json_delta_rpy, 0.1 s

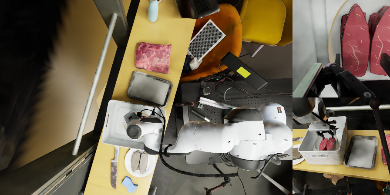R 662 -15 118, -1 -1 -100, 20 98 -1, 68. Camera 603 -141 1175, 0 -3 -100, -100 2 0

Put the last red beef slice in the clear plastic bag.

{"arm": {"position": {"x": 1.0, "y": 4.5, "z": 17.6}, "rotation": {"roll": -0.1, "pitch": 0.1, "yaw": 0.1}, "grip": 1.00}}
